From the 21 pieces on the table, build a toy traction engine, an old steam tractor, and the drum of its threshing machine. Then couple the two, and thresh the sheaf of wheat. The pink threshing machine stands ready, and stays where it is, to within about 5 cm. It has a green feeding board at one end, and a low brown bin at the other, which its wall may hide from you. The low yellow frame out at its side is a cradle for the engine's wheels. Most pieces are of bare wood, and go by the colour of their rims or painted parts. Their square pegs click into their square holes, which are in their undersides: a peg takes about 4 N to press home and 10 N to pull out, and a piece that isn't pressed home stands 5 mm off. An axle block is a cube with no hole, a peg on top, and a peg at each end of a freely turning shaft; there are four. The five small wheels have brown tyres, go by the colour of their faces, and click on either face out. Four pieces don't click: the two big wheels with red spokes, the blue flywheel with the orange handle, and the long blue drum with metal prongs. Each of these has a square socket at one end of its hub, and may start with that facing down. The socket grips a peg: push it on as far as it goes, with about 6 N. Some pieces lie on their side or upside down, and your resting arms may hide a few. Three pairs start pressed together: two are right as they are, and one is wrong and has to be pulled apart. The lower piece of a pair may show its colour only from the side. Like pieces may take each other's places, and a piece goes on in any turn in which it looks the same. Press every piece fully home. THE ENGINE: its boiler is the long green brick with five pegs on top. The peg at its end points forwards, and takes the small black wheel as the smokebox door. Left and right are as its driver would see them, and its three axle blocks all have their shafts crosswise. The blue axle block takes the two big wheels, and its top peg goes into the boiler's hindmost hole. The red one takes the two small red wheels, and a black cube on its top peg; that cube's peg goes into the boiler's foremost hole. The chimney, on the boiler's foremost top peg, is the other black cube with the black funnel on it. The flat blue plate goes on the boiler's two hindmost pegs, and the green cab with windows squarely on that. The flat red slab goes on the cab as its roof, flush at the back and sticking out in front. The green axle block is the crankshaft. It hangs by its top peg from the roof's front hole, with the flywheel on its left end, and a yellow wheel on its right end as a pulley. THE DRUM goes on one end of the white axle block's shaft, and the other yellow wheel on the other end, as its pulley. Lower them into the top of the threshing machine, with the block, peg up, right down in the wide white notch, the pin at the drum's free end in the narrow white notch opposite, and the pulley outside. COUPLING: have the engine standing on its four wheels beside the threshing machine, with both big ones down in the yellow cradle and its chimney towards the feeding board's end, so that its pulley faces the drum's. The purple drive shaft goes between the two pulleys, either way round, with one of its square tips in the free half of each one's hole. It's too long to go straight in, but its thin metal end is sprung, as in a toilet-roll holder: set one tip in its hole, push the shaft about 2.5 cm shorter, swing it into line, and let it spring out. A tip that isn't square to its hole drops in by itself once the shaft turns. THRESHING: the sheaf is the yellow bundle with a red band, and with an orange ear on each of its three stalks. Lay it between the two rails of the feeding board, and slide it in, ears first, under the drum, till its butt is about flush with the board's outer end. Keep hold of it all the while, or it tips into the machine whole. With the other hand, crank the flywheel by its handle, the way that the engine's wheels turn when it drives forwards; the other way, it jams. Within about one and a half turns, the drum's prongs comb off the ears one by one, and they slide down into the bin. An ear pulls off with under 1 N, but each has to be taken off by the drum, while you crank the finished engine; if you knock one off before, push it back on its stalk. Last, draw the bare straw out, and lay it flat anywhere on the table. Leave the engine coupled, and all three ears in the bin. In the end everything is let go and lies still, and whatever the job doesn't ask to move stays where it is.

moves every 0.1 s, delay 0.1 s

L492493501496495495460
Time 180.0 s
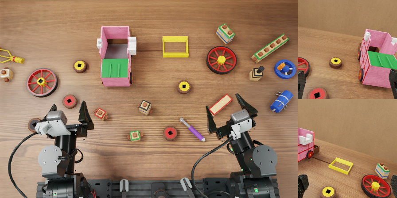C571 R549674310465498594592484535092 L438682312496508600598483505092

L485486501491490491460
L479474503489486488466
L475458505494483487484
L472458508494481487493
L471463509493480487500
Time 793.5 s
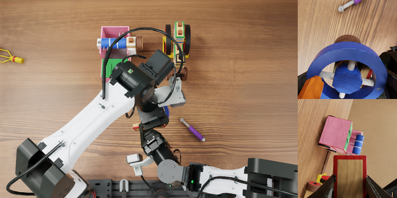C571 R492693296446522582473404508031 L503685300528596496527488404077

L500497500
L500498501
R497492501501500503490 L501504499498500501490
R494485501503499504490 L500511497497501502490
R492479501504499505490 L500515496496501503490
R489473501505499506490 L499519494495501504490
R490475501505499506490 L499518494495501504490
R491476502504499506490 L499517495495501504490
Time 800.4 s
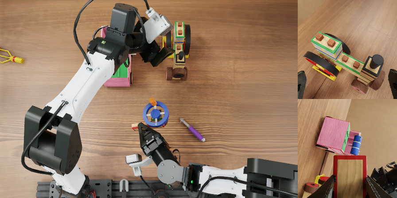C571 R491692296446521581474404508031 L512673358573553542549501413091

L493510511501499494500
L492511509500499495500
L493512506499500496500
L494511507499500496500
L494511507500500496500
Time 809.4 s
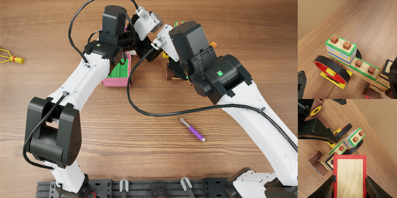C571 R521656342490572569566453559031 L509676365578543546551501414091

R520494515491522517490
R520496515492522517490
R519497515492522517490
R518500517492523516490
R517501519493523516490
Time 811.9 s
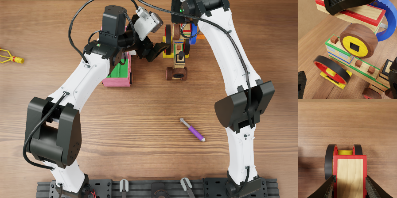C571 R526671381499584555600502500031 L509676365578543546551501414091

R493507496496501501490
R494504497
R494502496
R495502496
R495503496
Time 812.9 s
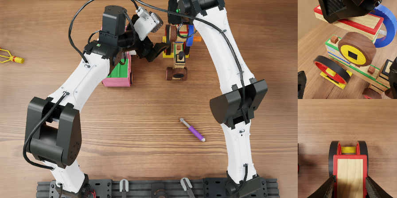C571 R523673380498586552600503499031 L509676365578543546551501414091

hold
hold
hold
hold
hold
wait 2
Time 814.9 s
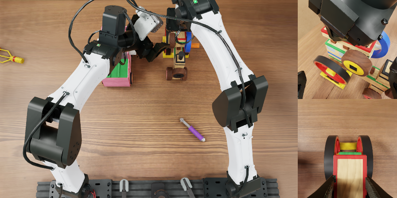C571 R523682380499587549600502499031 L509676365578543546551501414091

R502486499503501500490
R502485498503501500490
R502483499504500500490
R501483499504500500490
R502484499504501500490
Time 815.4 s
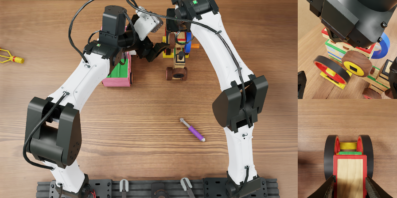C571 R523682379499587549600502499031 L509676365578543546551501414091

R501488499
R501494500
hold
R501503501
R501503501
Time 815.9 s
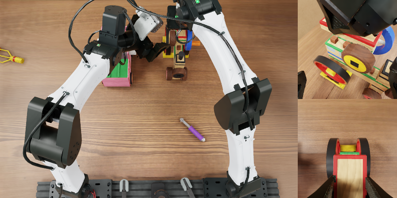C571 R523678379499585552600502498031 L509676365578543546551501414091

R500503501
R500503500
R500503500
R500503500
R500502500
hold
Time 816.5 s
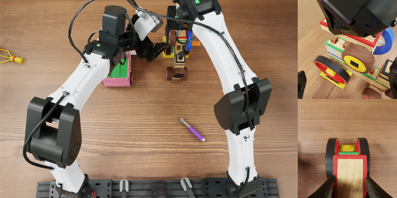C571 R523678379500585552600502498031 L509676365578543546551501414091

hold
R501504501
R502506502499500501490
R502507501
R502507501
R502508502
R502507502
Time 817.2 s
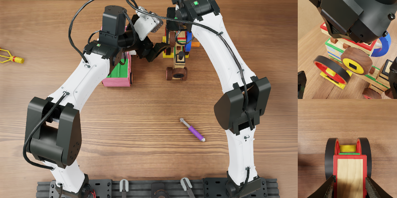C571 R523681380500586552600502498031 L509676365578543546551501414091

R502505503
R502506503
R502506502
R502506502
R502507501
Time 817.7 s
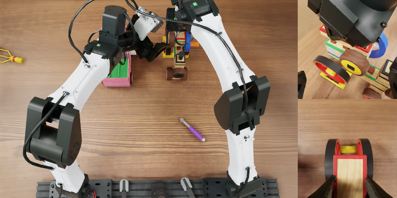C571 R523682380500585552600502498031 L509676365578543546551501414091

R502504501
R501503501
R501503501
R501503501
R501503501
R501503501
R501503501
R501503500
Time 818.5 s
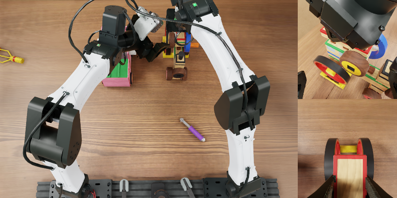C571 R523683380499585552600502498031 L509676365578543546551501414091

R501502500
R500502500
hold
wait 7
R502491501
R503480502501500500490
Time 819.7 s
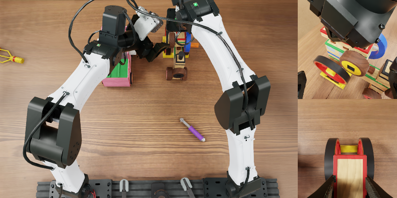C571 R523683380499586551600503498031 L509676365578543546551501414091

R511468508504500502490
R519462514508500503490
R523465515507500503490
R529468512506499502490 L503501502497496501464
R529468511507498501490 L507502505494493502464
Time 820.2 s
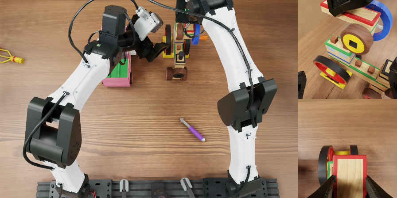C571 R530673383498584555600505497031 L509676365578543546551501414082

R532472509506498501490 L509503508491489503483
R523474506505498501490 L507498512494490502500
R525473503505498501490 L505494515496488502500
R528476502505497500490 L504494516495486502500
R535479501504497500490 L506495516494485503500
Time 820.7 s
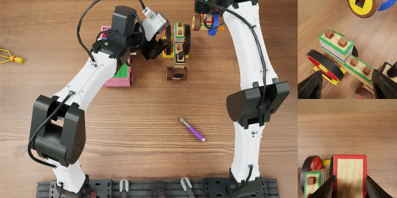C571 R544667387498582558600505496031 L512680364573551546557494418056

R528479499504498500490 L504494514496487502500
R529481495503498500490 L503494514497486503500
R529483492502497499490 L503494514496485503500
R534485490501497499490 L505495514495483503500
R527482491502498500490 L503494513497486502500
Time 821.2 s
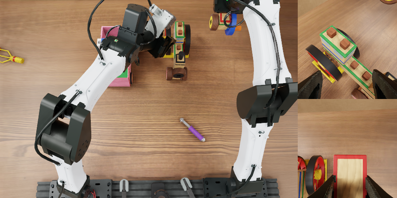C571 R558668387499583556600504496031 L516681366564558550567490426056

R526488488500498500490 L502494513497485503500
R524494484498497500490 L501494513497484503500
R527499481497497501490 L504493513498483503500
R522496484498497501490 L502493512499486502500
R510488489 L502494511498482504500
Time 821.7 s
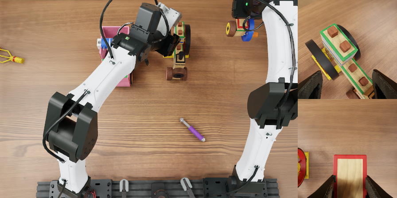C571 R572673384500587550600503495031 L519682367555564554577488437056

R498481494504497500490 L503495511497478505500
R493480495504497501490 L506493510498474505500
R493480495504498501490 L506492509500472505500
R494479496504498501490 L502491509502471505500
R494479496504498501490 L500490510503470505500
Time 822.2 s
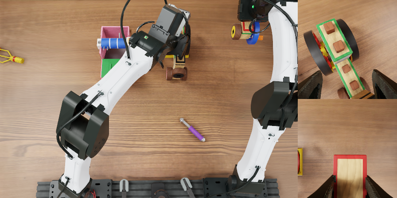C571 R575674382499587548600503496031 L523684366537572558589490455056

R495481497504499500490 L498490509505469505500
R497486498503499500490 L498489509507469505500
R497493499 L496492512508474504500
R498499500 L494494516508479503500
R498502501 L491496517507484502500
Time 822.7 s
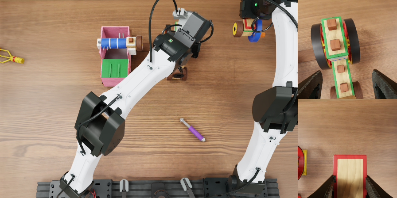C571 R575669381499585552600503497031 L527684366515573566598498481056

R498501501 L491496516507487502500
R498501501 L493495515506489502500
R499501501 L495494514506490501500
L496495512506491501500
L496494509505493501500
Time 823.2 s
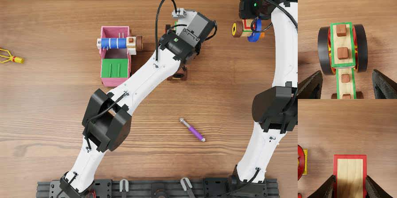C571 R574669381498586552600503498031 L525687369506572570600500492056

L497492508505495501500
L498489507505496500500
L498489507505496500500
L498489507505496500500
L498489506505496500500
L498491505504496500500
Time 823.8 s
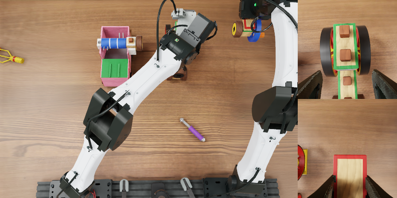C571 R574669381498586552600503498031 L525687370504570571600501494056

L499495503502498501500
L499498502
hold
L499503499
L499502499
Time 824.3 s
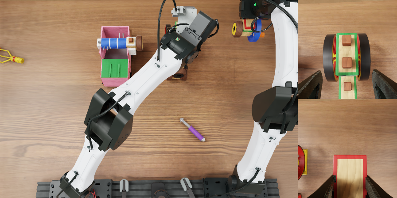C571 R574669381498586552600503498031 L525685372502568573600501497056

hold
hold
hold
L499503505
L498507509
L498511512
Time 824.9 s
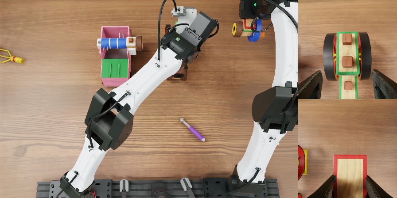C571 R574669381498585552600503498031 L525685372501568573600502497056

L500512512
L499511514
L497509515
L496508515
L497508515
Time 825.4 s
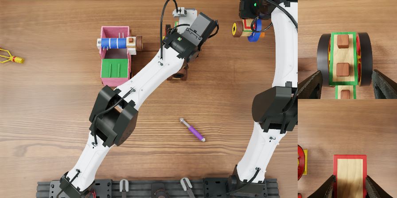C571 R574669381498585552600503498031 L525690375500569573600502497056

L498505511
L498505510
L498505510
L498505511
L497507512
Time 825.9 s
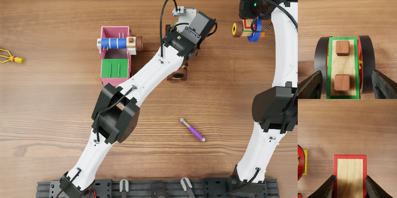C571 R574669381498585552600503498031 L526693378500568573600502497056

L497507512
L497506511
L498503509
L498501507
L498500505
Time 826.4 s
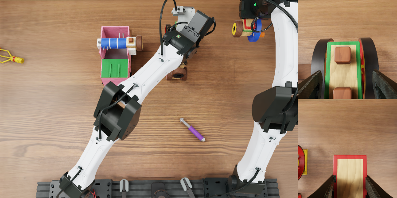C571 R574669381498585552600503498031 L525695380500569573600503497056

L497501505
L497501505
L497501505
L497501504
L499501502
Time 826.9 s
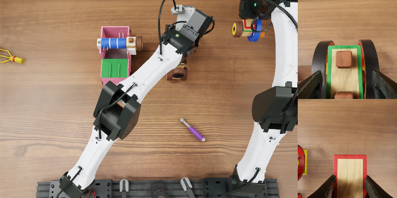C571 R574669381498585552600503498031 L525695381501569573600502497056

hold
hold
hold
L500501500500499500460
L500500500500499500460
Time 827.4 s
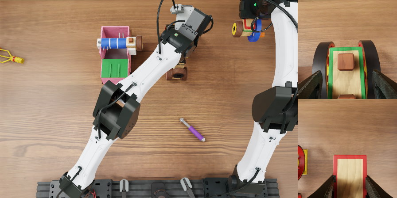C571 R574669381498585552600503498031 L525695382502569573600501496046

L500500500500499500465
L500500499500499500470
L500500499500499500470
L500500499500499500470
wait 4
L501493499
L501486499
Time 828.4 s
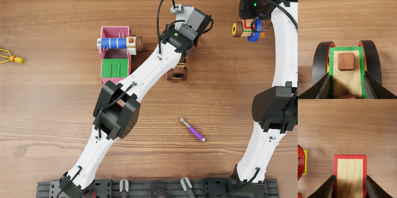C571 R574669381498586552600503498031 L525695382502569572600501496031

L493476497
L485466495
L476463489
L469460484
L465460483
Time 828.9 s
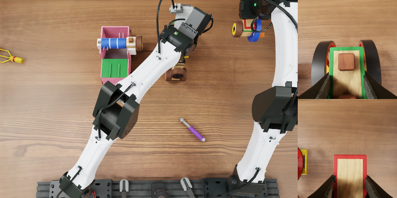C571 R574669381498586552600503498031 L523694379501571571600502497031

L467464489503499499490
L473470494504500498490
L481474494505501497490
L486476492505502498490
L487477491504502499490
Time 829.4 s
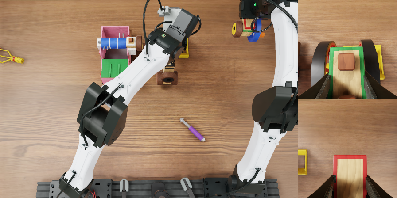C571 R574669381498586552600503498031 L515692376500572570600501498031

L486479492504502499490
L485481493504501500490
L484483493503501500490
L483485494
L485485495
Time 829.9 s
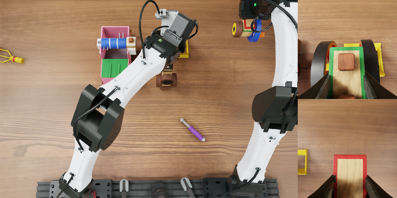C571 R574669381498586552600503498031 L513692374502571571600499498031

L486485496
L487484497
L487484497
L487484497
L487484497
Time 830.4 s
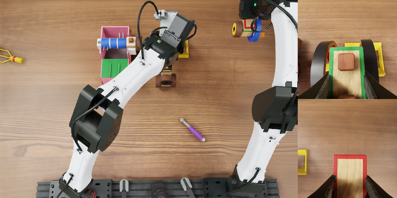C571 R574669381498586552600503498031 L513692373502571571600499498031

L489484499
L494485500
L499486500503500499490
L503487500503500498490
L503488500503500498490
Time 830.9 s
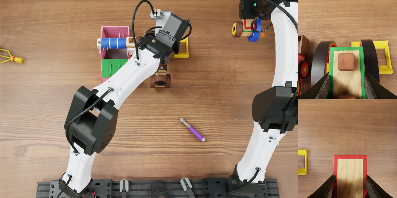C571 R574669381498586552600503498031 L509691373501571571600502497031

L503491500
L503495500
L503499500
L502500500
hold
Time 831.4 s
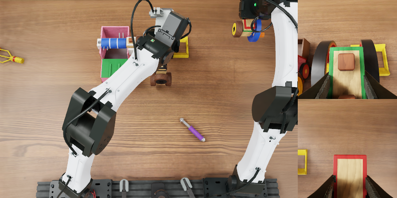C571 R574669381498586552600503498031 L509688373502569572600500497031

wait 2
L512501505
L524501511
L533501517
L538506520
L528514514
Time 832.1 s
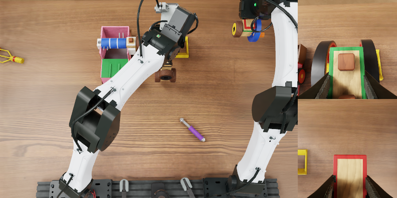C571 R574669381498586552600503498031 L514685376502568573600500497031

L521516513
L518514513
L518511514
L518510511499499499490
L516512509
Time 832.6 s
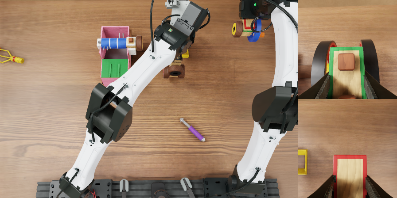C571 R574669381498586552600503498031 L521686380502569573600500497031

L512515507
L509519505
L507522503
L507524503
L505526501
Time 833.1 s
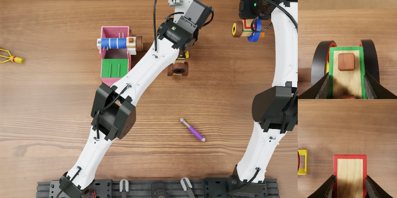C571 R574669381498586552600503498031 L524685382503567574600498498031

L504529499496500502490
L503527499496500502490
L504524499497500502490
L504522499497500502490
L504521499497500502490
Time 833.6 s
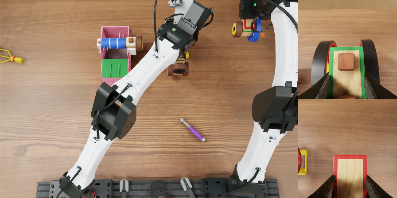C571 R574669381498586552600503498031 L524687382503567574600498498031

L503520499497500502490
L502517500497500502490
L501511500
L500502500
L500495501
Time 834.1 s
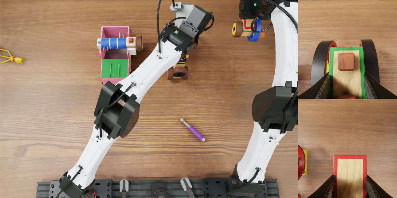C571 R574669381498586552600503498031 L525693382501570572600500498031

L500494501
L501494501
L501494501
L501494501
L501494501
L501495501
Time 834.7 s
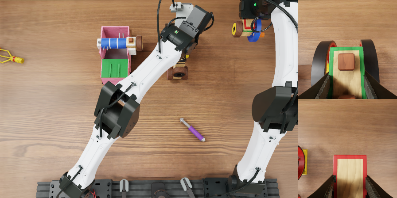C571 R574669381498586552600503498031 L524693381501570571600500498031

L501496501
L501496501
L501497501
hold
hold
hold
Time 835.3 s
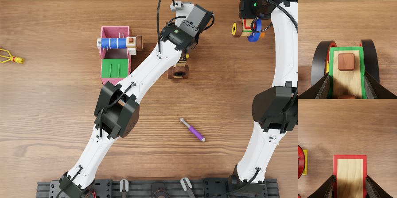C571 R574669381498586552600503498031 L525692382502569572600500498031

hold
L498501501
L496502502
L496505502
L496508501
L496512499
L495516497497501501490
L495517496497501502490
